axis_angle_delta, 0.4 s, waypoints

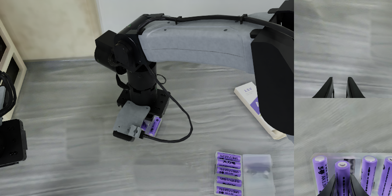R 288 32 24, -2 -2 -100, 41 91 -3, 14. L 179 280 122, 41 6 -91, 17 -99 1, 17. Camera -59 37 551, 62 -2 -79, -6 -100 -2

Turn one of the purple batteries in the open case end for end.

right position: 0.6 0.6 5.1; rotation: 0.73 -0.62 -0.29 7.3; gripper: 0.9
left position: 0.0 0.0 0.0; gripper: 1.8
